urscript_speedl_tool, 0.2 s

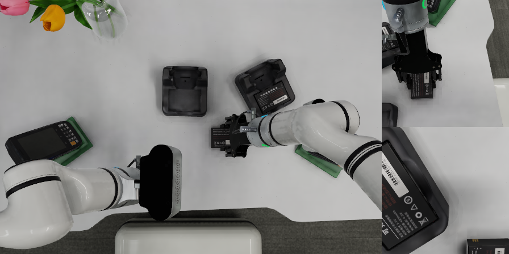R 83 858 63, -36 93 0, 0 0 -100, 46. L -32 724 -29, 42 91 1, 0 1 -100, 60. Camera 878, 0 99 10, 100 0 0

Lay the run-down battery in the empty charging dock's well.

speedl(in_tool([-0.013, 0.002, -0.029, 0.00, 0.00, 0.00]), a=5) # right
rq_move(255) # right
speedl(in_tool([0.000, 0.000, 0.000, 0.00, 0.00, 0.00]), a=5) # left
rq_move(0) # left
